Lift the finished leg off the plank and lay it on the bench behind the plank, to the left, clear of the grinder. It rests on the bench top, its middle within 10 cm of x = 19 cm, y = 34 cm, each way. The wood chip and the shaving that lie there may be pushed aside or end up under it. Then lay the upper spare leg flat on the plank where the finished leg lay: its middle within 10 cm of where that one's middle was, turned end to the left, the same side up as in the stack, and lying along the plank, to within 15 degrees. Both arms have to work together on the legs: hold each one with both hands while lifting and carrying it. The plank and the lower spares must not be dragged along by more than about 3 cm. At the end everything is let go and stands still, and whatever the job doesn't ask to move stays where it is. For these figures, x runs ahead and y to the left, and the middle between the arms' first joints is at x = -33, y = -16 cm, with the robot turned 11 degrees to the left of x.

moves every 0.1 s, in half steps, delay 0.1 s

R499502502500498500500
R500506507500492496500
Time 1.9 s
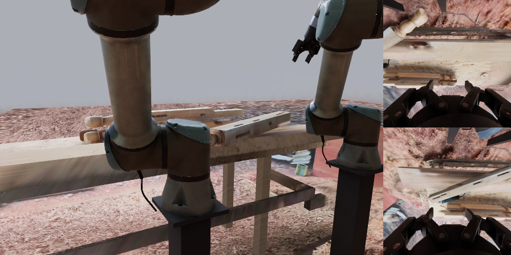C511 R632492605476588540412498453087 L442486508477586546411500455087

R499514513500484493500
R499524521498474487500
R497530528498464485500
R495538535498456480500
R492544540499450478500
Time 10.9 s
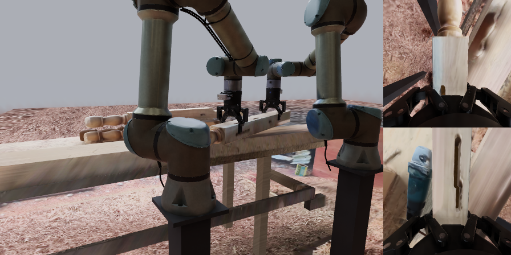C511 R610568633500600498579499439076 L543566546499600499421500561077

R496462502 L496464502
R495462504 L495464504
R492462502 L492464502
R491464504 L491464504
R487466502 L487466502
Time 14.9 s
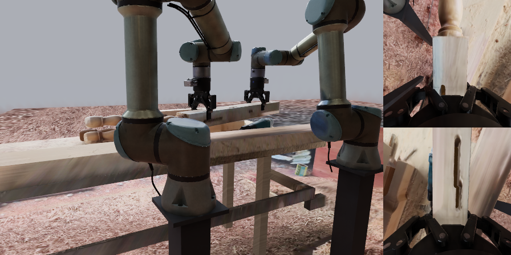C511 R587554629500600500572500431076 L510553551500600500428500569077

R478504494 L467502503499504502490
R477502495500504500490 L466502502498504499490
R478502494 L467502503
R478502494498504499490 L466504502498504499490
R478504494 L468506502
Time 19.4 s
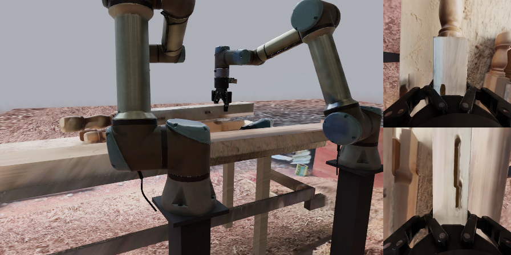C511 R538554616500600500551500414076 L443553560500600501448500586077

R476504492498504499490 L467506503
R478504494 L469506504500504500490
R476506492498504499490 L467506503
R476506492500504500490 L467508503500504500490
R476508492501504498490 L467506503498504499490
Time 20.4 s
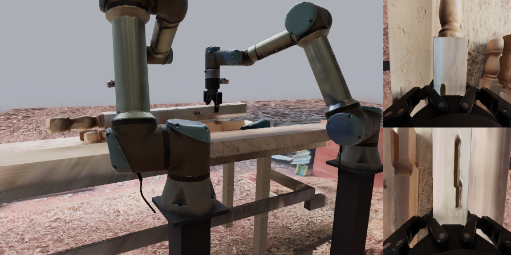C511 R526555613501600500546500411076 L429555563501600501453500588077

R475510491500504500490 L467510503500506500490
R476508492500504500490 L468508506
R476508492 L467510503497504501490
R476508492498504499490 L469510504497504501490
R475510491 L468512502
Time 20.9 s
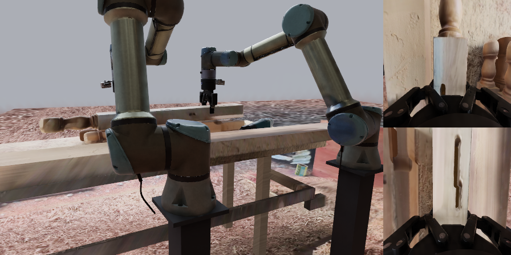C511 R520556612500600501544500410076 L422556564501600501456499590077

R476512490498504499490 L467512503500504500490
R476512492500504500490 L469512504498504499490
R476512490501504498490 L467512503
R474512496 L470512503498504499490
R473514498 L469514500
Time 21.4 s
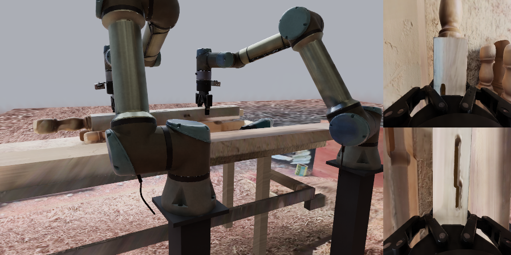C511 R515557610500600501541500409076 L414557565501600501459500591077

R472514499498502499490 L471514501
R473514498 L468516502
R473516498 L469516500
R473518498 L471518501
R472518499 L469518500
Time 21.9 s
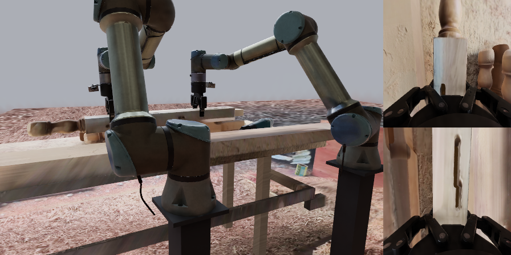C511 R508560610501600500540500408076 L407560566501600501460500592077

R472520499 L469520500
R472520499 L469518500
R475520499 L472520499
R475522499 L474522500
R477524500 L474524500
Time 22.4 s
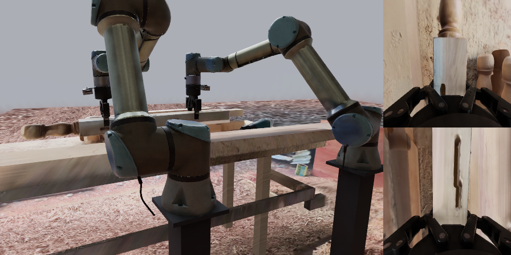C511 R501563610501600500540500408076 L401563566501600500460500592077

R477526500 L474526500
R477526500 L474524500
R477528500 L474526500
R479530499 L478526501
R484532499 L481530500
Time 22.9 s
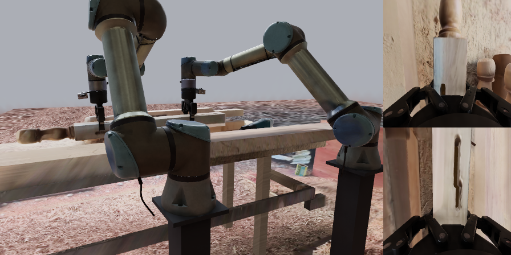C511 R496568610501600500540500408076 L395568566501600500460500592077

R484532499 L482532498
R484532499 L484532499
R487532499 L484530499
R491522499 L490522501
R494522499 L493520500
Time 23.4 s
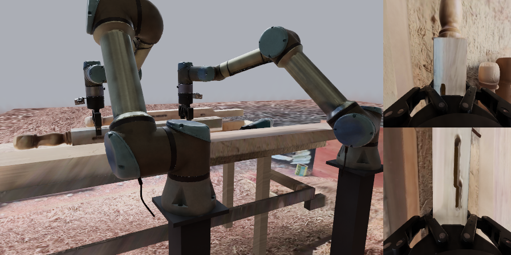C511 R492574610501600500540500408076 L391574566501600500460500592077

R496522500 L496522500
R497528498 L496526500
R499526497 L497526498
R499524497 L497522498
R499522497 L498522496
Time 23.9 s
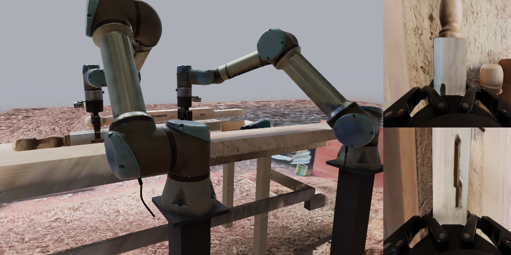C511 R491578610501600500540500408076 L390578566501600501460500592077

R499522497 L498520496
R499520497 L498520496
R499518497 L498518499
R499518497 L498516499
R501514498 L499512497
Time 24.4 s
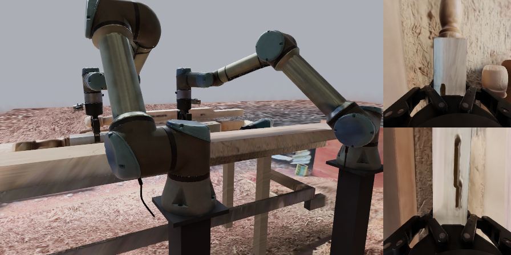C511 R490581610501600500540500408076 L389581566501600501460500592077

R501512498 L499510497
R502512497 L501512498
R502514497 L501512498
R504514498 L501514498
R502514497 L501512498
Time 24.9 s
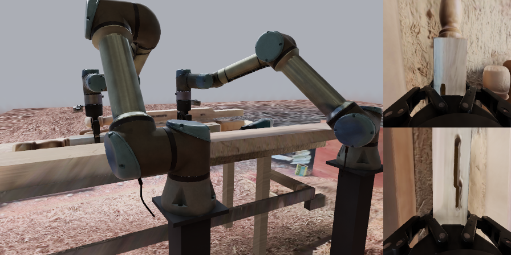C511 R490582610501600500540500408076 L389582566501600501460500592077

R502514497 L501512498
R502514497 L502512497
R504514498 L502512497
R504514498 L502512497
R503512499 L501510498
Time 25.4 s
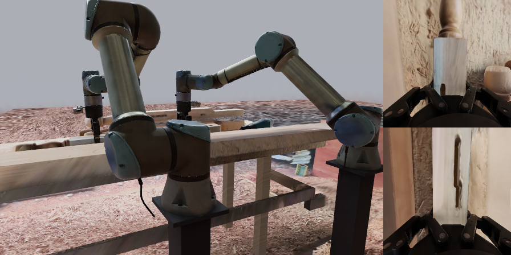C511 R490584610501600500540500408076 L389584566501600501460500592077

R503512499 L501512498
R503512499 L501512498
R503512499 L501510498
R504512498 L501512498
R504510498 L502512497
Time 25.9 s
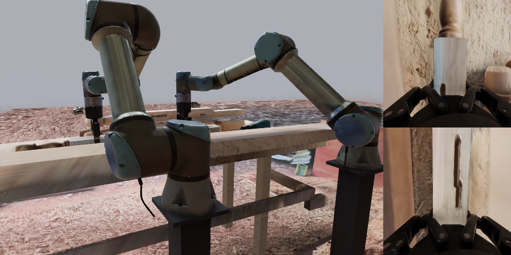C511 R490585610501600500540500408076 L389585566501600501460500592077

R504508498 L502510497
R503506499 L502510497
R503506499 L502510497
R503506499 L502510497
R501504498 L502510497
L502508497
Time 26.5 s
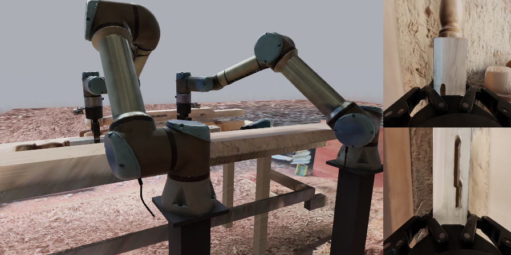C511 R490586610501600500540500408076 L389585566501600501460500592077

L502508497
L502508497
L502508497
L502508497
L502508497
L502508497
L502508497
R500500500500500500514 L502508497500500500514
R500500500500500500512 L502508497500500500511
R500500500500500500512 L500500500500500500511
